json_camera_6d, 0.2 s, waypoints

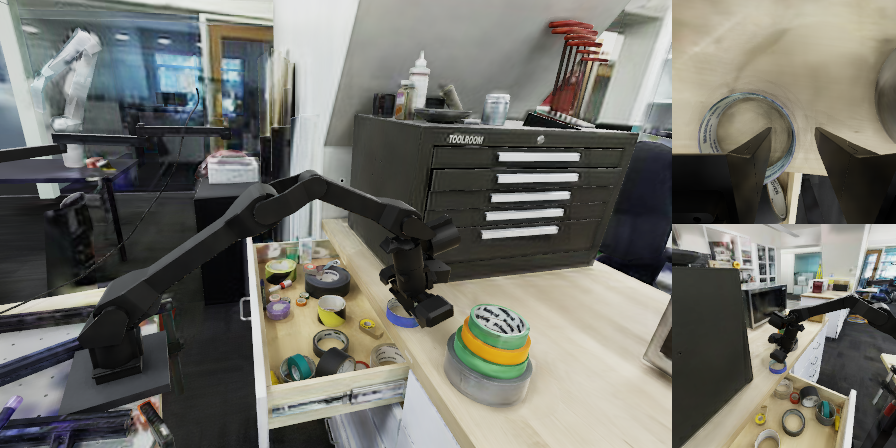R 174 202 722, 22 87 44, 37 34 -86, 40. Camera 459, 5 -94 -35
{"arm": {"position": [0.174, 0.202, 0.722], "rotation": [0.901, -0.356, 0.246, 0.371, 0.342, -0.863], "gripper": 0.040}}

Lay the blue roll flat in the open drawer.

{"arm": {"position": [0.174, 0.206, 0.724], "rotation": [0.903, -0.353, 0.244, 0.367, 0.340, -0.866], "gripper": 0.040}}
